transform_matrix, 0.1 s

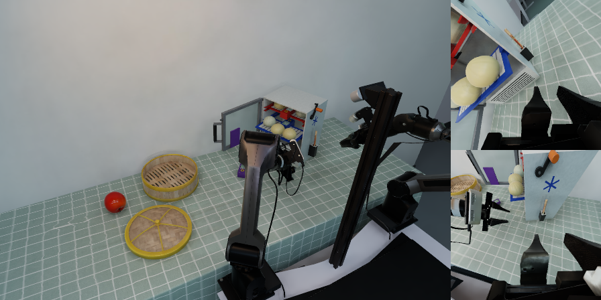R 224 -254 202, 72 19 -66, 26 -96 0, 52. L 323 -89 84, 34 -78 -53, -80 6 -59, 41. Camera -441 580 841, 73 -37 -58, -45 -89 0
right matrix: 0.640 0.262 0.722 0.224 0.176 -0.965 0.194 -0.254 0.748 0.003 -0.664 0.202; gripper: 0.052
left matrix: -0.490 -0.804 0.336 0.323 -0.625 0.055 -0.779 -0.089 0.608 -0.592 -0.530 0.084; gripper: 0.041

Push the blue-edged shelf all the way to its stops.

right matrix: 0.639 0.263 0.723 0.224 0.178 -0.965 0.194 -0.254 0.749 0.005 -0.663 0.202
left matrix: -0.654 -0.667 0.357 0.346 -0.530 0.067 -0.845 -0.088 0.540 -0.742 -0.397 0.099; gripper: 0.040
